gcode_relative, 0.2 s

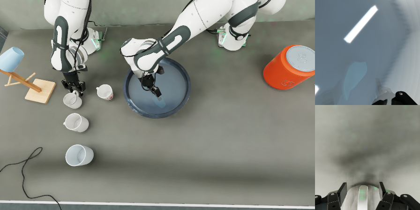R 387 -529 24, 51 -10 -86, 17 99 -1, 61. L 439 -4 69, 45 38 -81, 61 53 59, 61. Camera 799 40 936, -34 -5 -94, 0 100 -5

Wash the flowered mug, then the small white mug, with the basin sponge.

T1 G91 G1 X-3.2 Y1.4 Z5.4 A0.2 B0.3 C-0.1 S60.7
T2 G91 G1 X-2.0 Y-0.3 Z2.8 A0.0 B0.4 C0.0 S60.5
